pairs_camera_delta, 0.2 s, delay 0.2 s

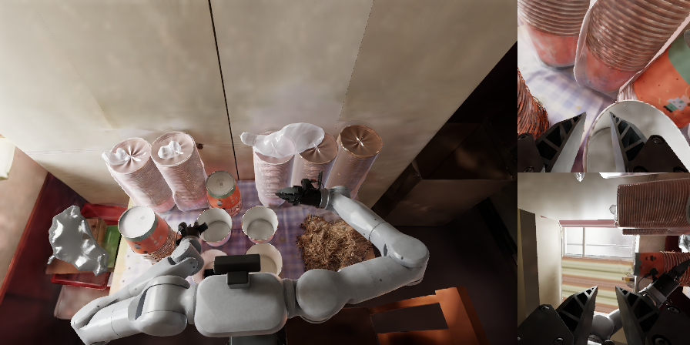R 73 74 984, -98 -12 -17, -21 50 84, 18. L -281 227 1174, -17 -30 94, 84 -54 -2, 26. Camera 1283, -1 -53 -85

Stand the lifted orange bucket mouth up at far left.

R: position x=+0 y=+2 z=+2 rotation rx=-0.2 ry=+0.0 rz=+0.0 grip=+1 | L: rotation rx=+0.1 ry=+0.0 rz=+0.1 grip=+1
